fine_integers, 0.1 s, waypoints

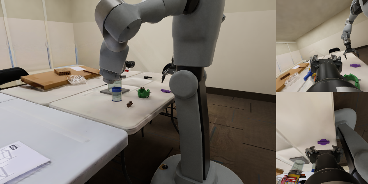R 202 -206 51, 14 47 -87, -96 27 -1, 100. L 372 50 247, 31 -95 8, -88 -32 -34, 77. Camera -246 975 371, 49 -82 -29, -86 -51 0
20206,-20585,5117,-16302,21473,4235,9982,37169,5034,24666,12450,-12809,17351,7701

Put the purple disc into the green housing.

20164,-19728,2670,-16426,21488,4288,10074,37115,5058,24691,12461,-12814,17346,7752
